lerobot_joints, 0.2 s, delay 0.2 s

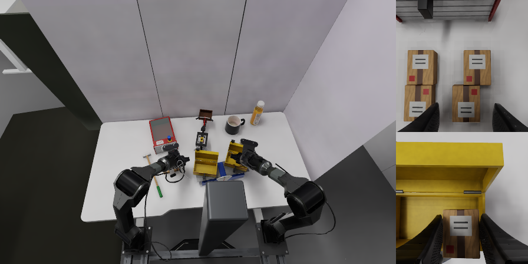R joints 29 90 -50 -31 41 68, 314 -221 130, 42 -14 -90, -32 -95 -1, 35. L joints -38 108 -61 29 37 -71, 339 133 66, 35 8 -93, 22 -97 0, 50. Camera -127 34 1072, 55 -3 -84, -5 -100 0
{"right_j1.pos": 29.3, "right_j2.pos": 90.2, "right_j3.pos": -49.6, "right_j4.pos": -30.6, "right_j5.pos": 41.5, "right_j6.pos": 67.8, "right_grip.pos": 35, "left_j1.pos": -37.7, "left_j2.pos": 107.7, "left_j3.pos": -61.1, "left_j4.pos": 28.7, "left_j5.pos": 37.1, "left_j6.pos": -70.9, "left_grip.pos": 50}

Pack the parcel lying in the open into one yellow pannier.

{"right_j1.pos": 29.9, "right_j2.pos": 91.5, "right_j3.pos": -51.6, "right_j4.pos": -32.9, "right_j5.pos": 42.0, "right_j6.pos": 70.7, "right_grip.pos": 32, "left_j1.pos": -37.7, "left_j2.pos": 107.7, "left_j3.pos": -61.1, "left_j4.pos": 28.7, "left_j5.pos": 37.1, "left_j6.pos": -70.9, "left_grip.pos": 50}
